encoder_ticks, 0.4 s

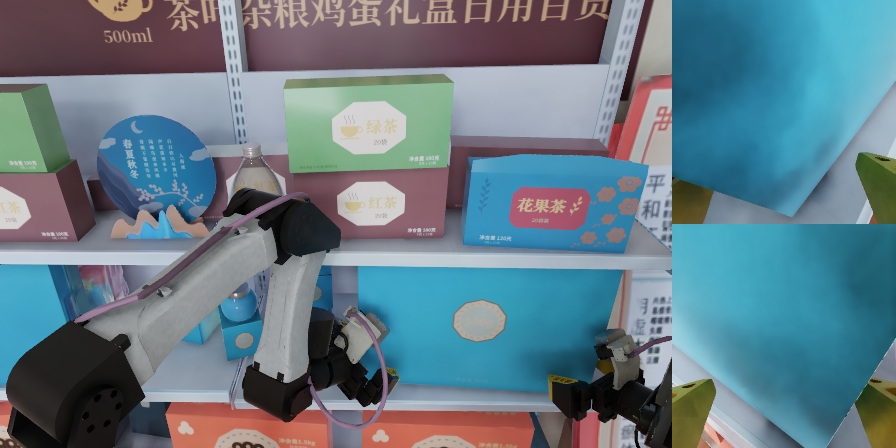R joints -38 180 65 84 -65 -30, 373 -346 -245, 84 51 -21, 52 -85 2, 94. L joints -29 174 62 88 12 20, 395 -1 -235, 70 -61 -38, -71 -66 -25, 94. Camera -238 8 364, 88 6 -47, 5 -100 -3
1621,4100,2786,3005,1303,1705,94,1723,4025,2758,3053,2180,2280,94

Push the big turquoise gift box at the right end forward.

1643,4120,2773,3040,1313,1729,94,1696,4047,2779,3012,2165,2264,94
